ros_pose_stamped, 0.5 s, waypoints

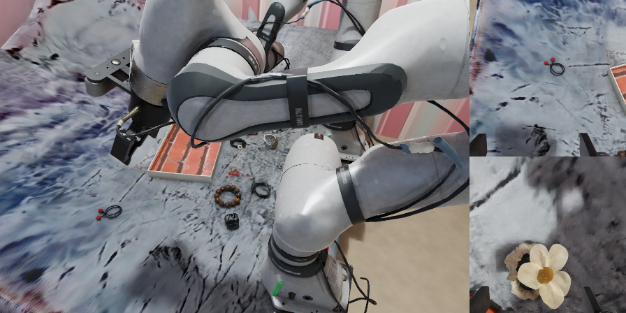R 382 -378 56, 0 0 -100, -41 -91 0, 89. L 346 359 388, 46 -1 -89, 1 -100 1, 89. Camera -21 701 767, 30 -69 -66, -91 -40 0
right_pose: {position: {x: 0.3825, y: -0.3778, z: 0.0564}, orientation: {x: -0.978, y: 0.210, z: 0.001, w: 0.002}}
right_gripper: {position: 0.0891}
left_pose: {position: {x: 0.3464, y: 0.3590, z: 0.3878}, orientation: {x: 0.972, y: 0.004, z: 0.236, w: 0.006}}
left_gripper: {position: 0.0887}

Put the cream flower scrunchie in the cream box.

right_pose: {position: {x: 0.3863, y: -0.3788, z: 0.0258}, orientation: {x: -0.978, y: 0.207, z: -0.001, w: -0.001}}
